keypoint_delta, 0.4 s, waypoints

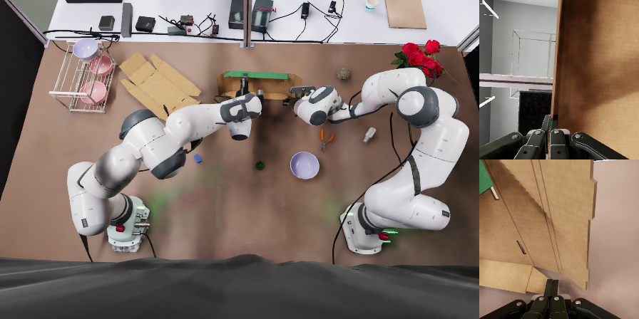R 254 1202 754, -17 69 71, 99 11 13, 1. L 16 1056 788, 8 14 99, 7 99 -15, 4. Camera 1219, -1 95 32, 100 1 0

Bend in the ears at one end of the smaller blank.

R507498487497500499506501500 L503501500498493502498502500
